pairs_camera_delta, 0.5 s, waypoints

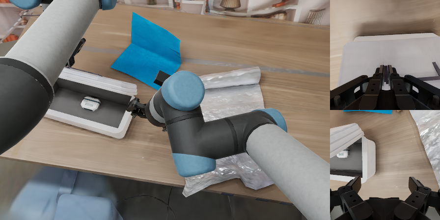R -41 31 820, -27 24 93, 90 41 16, 85. L -286 -149 879, -5 75 65, 94 25 -22, 8. Camera 873, 0 -50 -86

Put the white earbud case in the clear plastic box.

R: position x=+0 y=+0 z=+0 rotation rx=+0.0 ry=-0.1 rz=+0.0 grip=+1 | L: position x=-14 y=+41 z=-14 rotation rx=+21.6 ry=+5.6 rz=-3.6 grip=-7
